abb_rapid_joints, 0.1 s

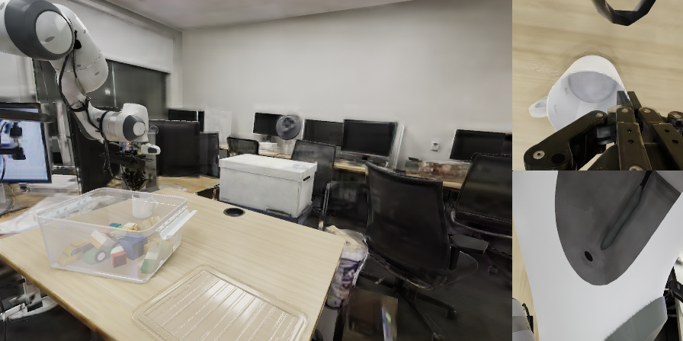R joints 15 41 15 -94 -12 133 20, 599 322 78, -2 1 -100, -27 96 1, 4. Camera 123 -577 433, 80 56 -24, 59 -81 7
MoveAbsJ [14.7,40.8,15.4,-94.3,-11.8,133.2,19.9], vmax, fine, tool0;
g_MoveTo 3.6;

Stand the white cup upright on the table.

MoveAbsJ [15.1,40.8,15.2,-94.8,-12.5,134.2,19.9], vmax, fine, tool0;
g_MoveTo 29.8;
